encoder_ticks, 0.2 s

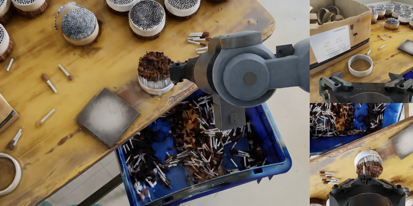R joints 21 43 -68 120 -44 1 -63, 472 -76 79, 50 16 -85, 3 98 21, 4. L joints 108 -80 -73 -135 -14 34 44, 304 335 80, 79 -21 -57, -25 -97 0, 103. Camera 143 78 904, 31 -11 -95, -33 -95 0
2284,2537,1270,3410,1552,2063,1333,4,3278,1133,1215,516,1891,2434,2549,103

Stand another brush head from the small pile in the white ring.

2285,2558,1254,3410,1524,2068,1318,0,3278,1133,1215,516,1891,2434,2549,103
